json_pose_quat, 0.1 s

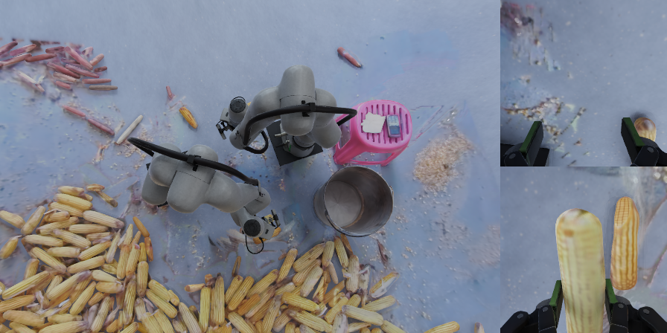R 322 -21 104, -1 9 -100, 100 7 0, 45. L -168 52 129, 2 -1 -100, -98 -18 -2, 86. Camera 307 -56 1672, -18 6 -98, 32 95 0
{"right": {"position": [0.322, -0.021, 0.104], "rotation": [0.036, -0.681, -0.730, -0.031], "gripper": 0.045}, "left": {"position": [-0.168, 0.052, 0.129], "rotation": [0.003, -0.767, 0.642, -0.008], "gripper": 0.086}}

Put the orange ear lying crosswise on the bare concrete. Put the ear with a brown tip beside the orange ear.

{"right": {"position": [0.326, -0.002, 0.085], "rotation": [0.029, -0.683, -0.729, -0.025], "gripper": 0.005}, "left": {"position": [-0.207, 0.064, 0.125], "rotation": [0.000, -0.769, 0.639, -0.001], "gripper": 0.085}}
